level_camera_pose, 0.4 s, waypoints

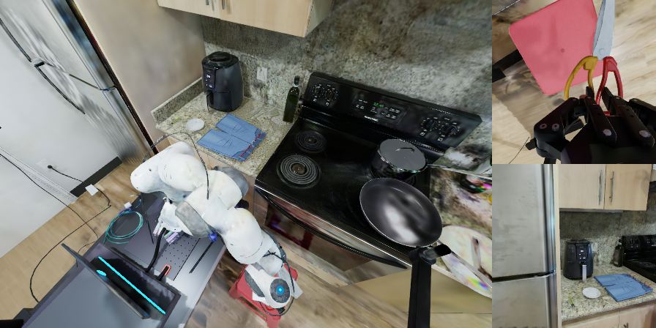R 109 1097 45, 1 100 -1, 56 -2 -83, 22. Camera 881, -1 80 61, 100 1 0
R527774261501600499556498417022

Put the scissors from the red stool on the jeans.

R526743263500600501556501417000
